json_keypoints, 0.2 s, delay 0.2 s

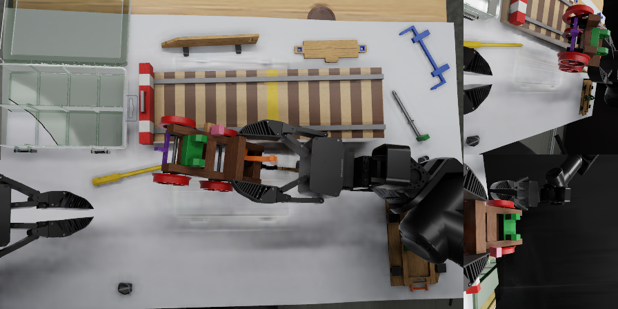R 326 -61 148, 12 99 3, 99 -11 -7, 60. L 251 158 97, -3 -82 -57, -99 -4 11, 11. Camera 295 -1 699, 7 -10 -99, -1 -100 9
{"right": {"points": [311.8, -180.3, 144.6, 286.1, -56.6, 151.4, 365.4, -65.7, 145.6]}, "left": {"points": [253.8, 256.6, 164.8, 235.4, 157.0, 98.7, 265.7, 158.4, 95.2]}}

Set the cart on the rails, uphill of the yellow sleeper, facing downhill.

{"right": {"points": [345.6, -219.5, 158.9, 336.8, -98.5, 167.1, 376.2, -101.9, 165.4]}, "left": {"points": [257.5, 232.9, 174.3, 246.8, 134.9, 104.1, 277.3, 140.5, 98.7]}}
